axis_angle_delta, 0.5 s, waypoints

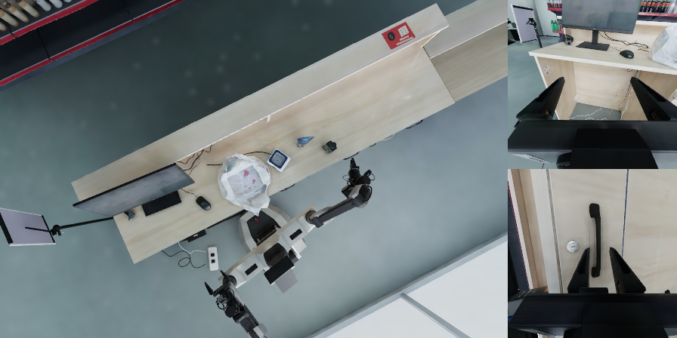R 145 -761 -79, 71 -62 -33, -37 8 -93, 29. L 119 339 61, 100 0 6, -1 -100 6, 106. Camera 374 -134 1548, 7 -6 -100, -61 -79 0

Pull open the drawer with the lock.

right position: 1.9 -1.2 -0.7; rotation: -0.08 -0.01 1.00 0.9; gripper: 2.2
